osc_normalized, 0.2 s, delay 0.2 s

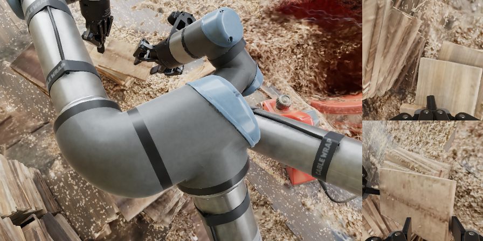R 632 348 139, 25 60 -76, -23 -73 -65, 53. L 704 475 135, -27 15 -95, 86 -42 -31, 0. Camera 194 281 811, 37 -3 -93, -9 -100 0

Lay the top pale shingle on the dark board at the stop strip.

[-0.019, -0.073, -0.009, -0.013, 0.012, -0.002, -0.19, -0.036, -0.064, -0.007, -0.004, 0.001, 0.034, 1.00]
